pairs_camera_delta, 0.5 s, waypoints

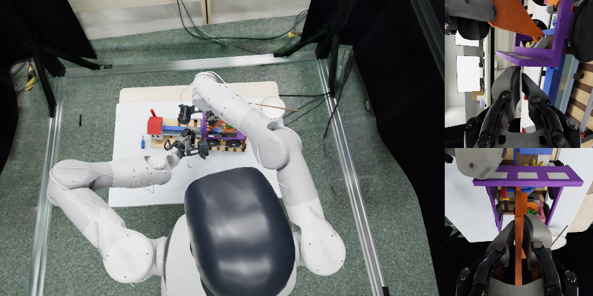R -34 -108 1156, 8 32 94, 3 -95 32, 8. L -109 -79 1189, 52 -64 57, 9 70 71, 0. Camera 1235, 0 -34 -94

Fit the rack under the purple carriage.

R: position x=-5 y=+2 z=+7 rotation rx=+0.0 ry=+0.1 rz=+0.0 grip=-8 | L: position x=+0 y=+0 z=+0 rotation rx=+0.0 ry=+0.0 rz=+0.0
